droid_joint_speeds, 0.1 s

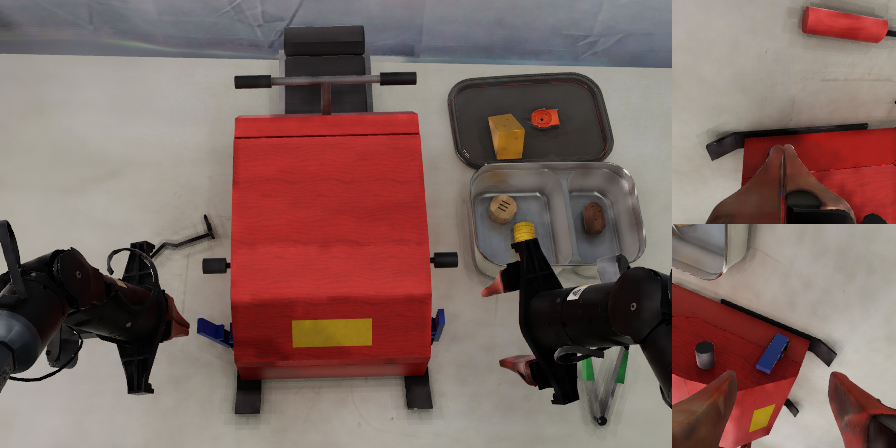R joints 16 84 -51 31 50 62, 284 -168 158, 23 40 -89, -91 -24 -34, 69. L joints -6 93 -50 -29 46 -79, 293 198 93, 16 -34 -93, 99 8 14, 0. Camera -5 5 985, 44 1 -90, 3 -100 0

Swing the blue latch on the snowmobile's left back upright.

[0.00, -0.12, 0.04, -0.05, 0.01, -0.08, 0.30, -0.23, 0.01, -0.15, 0.08, 0.03, -0.32, 1.00]
